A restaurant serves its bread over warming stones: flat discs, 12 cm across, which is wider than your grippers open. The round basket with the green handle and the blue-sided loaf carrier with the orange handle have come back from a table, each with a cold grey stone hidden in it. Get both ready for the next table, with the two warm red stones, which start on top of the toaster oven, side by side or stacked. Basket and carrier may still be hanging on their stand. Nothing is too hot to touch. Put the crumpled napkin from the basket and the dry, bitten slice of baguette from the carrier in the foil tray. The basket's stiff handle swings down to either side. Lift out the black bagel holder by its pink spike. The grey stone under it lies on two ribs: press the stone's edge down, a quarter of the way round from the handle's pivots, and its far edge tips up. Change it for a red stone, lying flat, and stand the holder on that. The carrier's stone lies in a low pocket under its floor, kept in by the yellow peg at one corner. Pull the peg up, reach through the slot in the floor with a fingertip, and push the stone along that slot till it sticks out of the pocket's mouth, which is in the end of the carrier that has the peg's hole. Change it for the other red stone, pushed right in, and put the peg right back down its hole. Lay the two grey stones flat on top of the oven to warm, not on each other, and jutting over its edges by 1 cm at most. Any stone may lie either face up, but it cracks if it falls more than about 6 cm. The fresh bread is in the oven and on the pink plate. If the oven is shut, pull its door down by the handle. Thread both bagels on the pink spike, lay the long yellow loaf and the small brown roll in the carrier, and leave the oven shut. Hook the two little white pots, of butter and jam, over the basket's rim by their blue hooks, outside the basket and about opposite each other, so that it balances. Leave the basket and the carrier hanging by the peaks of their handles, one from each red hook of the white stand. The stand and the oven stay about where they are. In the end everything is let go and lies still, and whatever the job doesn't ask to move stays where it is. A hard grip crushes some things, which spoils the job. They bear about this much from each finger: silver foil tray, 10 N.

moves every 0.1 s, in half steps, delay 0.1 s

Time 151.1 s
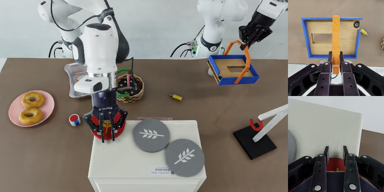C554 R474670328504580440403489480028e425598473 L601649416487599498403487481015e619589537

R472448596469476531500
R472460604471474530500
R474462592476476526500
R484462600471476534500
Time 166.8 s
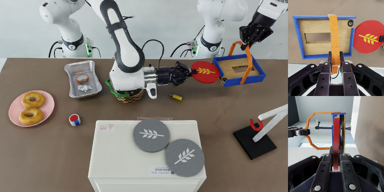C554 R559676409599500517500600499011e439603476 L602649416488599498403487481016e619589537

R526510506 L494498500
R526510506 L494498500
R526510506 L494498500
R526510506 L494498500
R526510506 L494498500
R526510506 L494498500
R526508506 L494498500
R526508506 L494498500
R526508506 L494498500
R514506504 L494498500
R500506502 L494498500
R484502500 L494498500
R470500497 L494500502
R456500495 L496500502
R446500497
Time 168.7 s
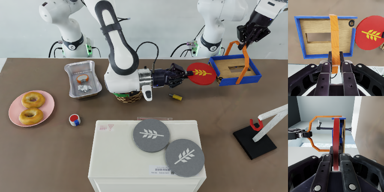C554 R554675406599500517500600497011e436602475 L599648416486599498403485482016e619589537

R474488518499498532490 L516502500
R478490518499498532490 L514502500
R480492516499500532490 L512502500
R480494514499500532490 L510502502
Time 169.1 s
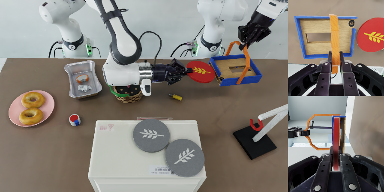C554 R553671407598513518488599495011e433598479 L600648416485599498403485481016e619589537

R480496510499500530490 L508500502
R480496506500500528490 L506500502
R482500502500500522490
R482504500502502516490
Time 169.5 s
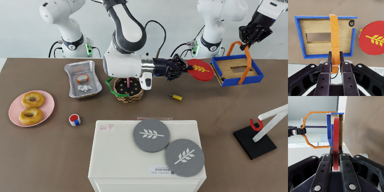C554 R552669408596523518478597493011e431596482 L601649416487599498403486481016e619589537

R484508498502502512490
R484512498502500512490
R484512500502500510490
R484512500502500510490
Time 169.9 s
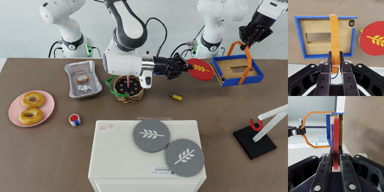C554 R552669408595524518476597493011e430596482 L601649416487599498403487481016e619589537

R488508500502502508490
R492504502
R494500504
R496498504
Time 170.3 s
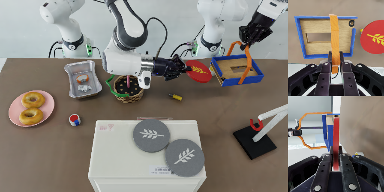C554 R551670407595527517473596494011e430596483 L601649416487599498403487481016e619589537

R496500504
R494502504
R496502504
R496502502
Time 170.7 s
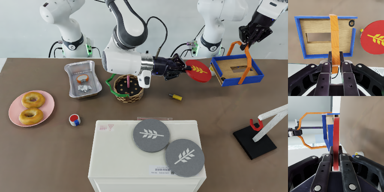C554 R551670408595528517473596495011e430595483 L601649416487599498403487481016e619589537

hold
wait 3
L498500500500500508490
L498498500502500514490
L496498500502500520490
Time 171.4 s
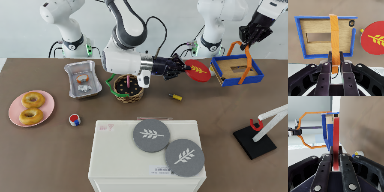C554 R550670408595528517473596495011e430595483 L601649416487599498403487481016e619589537

L492498500502500526490
L490496498502500522490
L488496500502500516490
L484496500500502512490
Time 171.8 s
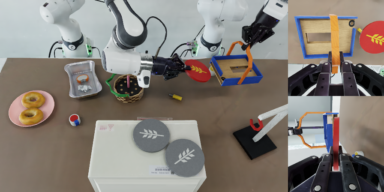C554 R550670408595528517473596495011e430595483 L603649416480598499404480480016e620589537

L482496498500502510490
L484496498500502510490
L484496498500502510490
L488496498500502508490
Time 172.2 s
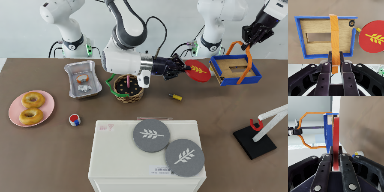C554 R550670408595528517473596495011e430595483 L602649416479598499404479480016e620589537

L492498498
L496498498
L496498498
hold
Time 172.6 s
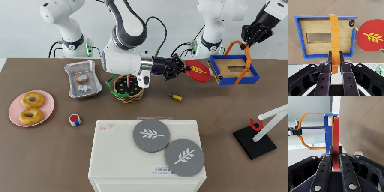C554 R550670408595528517473596494011e430595483 L601648416476597499405476481016e620589537

hold
hold
hold
hold
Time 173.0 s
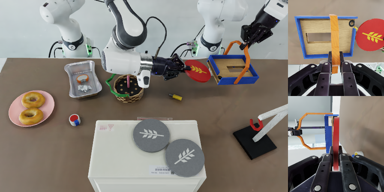C554 R550670408595528517473596494011e430595483 L600648416476597499405476481016e621589537

hold
R508500502
R514502504
R522504504
R526506504
R528508500
R528508496
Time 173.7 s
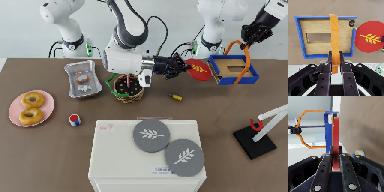C554 R552670410594528518473596494011e430595483 L600648416476597499405476481016e621589537

R524508492
R522508488
R522500486
R524494486
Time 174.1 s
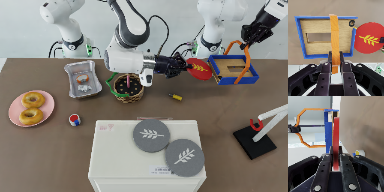C554 R552670410594528518473596494011e430595484 L600648416476597499405476481016e621589537

R526488486
R528484488
R528484488
R526484490
R522490490
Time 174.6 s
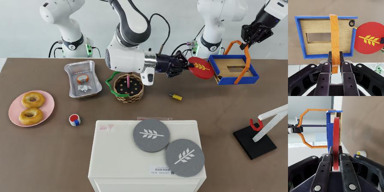C554 R554668410595527518474596493011e430595484 L600648416476597499405476481016e621589537

R520492492
R522502492506504496490
R524508494506504490490
R528516494508504484490
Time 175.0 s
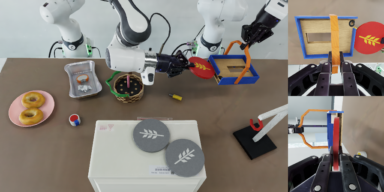C554 R554668410595527517474596493011e431595483 L601648416476597499405476481016e621589537

R528526496506502478490
R530532497506500474490
R532534497506500472490 L494502500
R536536499506500474490 L494502500
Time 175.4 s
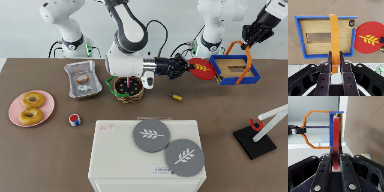C554 R555671410597516517484599495011e433597481 L601648416476597499405477481016e621589537

R540536501506500474490 L492500500
R548536503506500476490 L490500500
R554536505506500478490 L490500500
R552528505506500484490 L488500500
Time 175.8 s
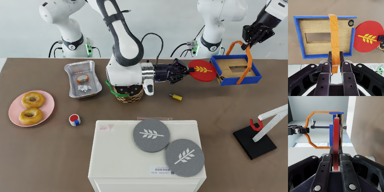C554 R556674409598506517494600497011e435600478 L602648416477597499405477481016e621589537

R546518503504500490490 L488500500
R542510501502498494490 L488498498
R538506499 L488498498
R538504497 L488498498
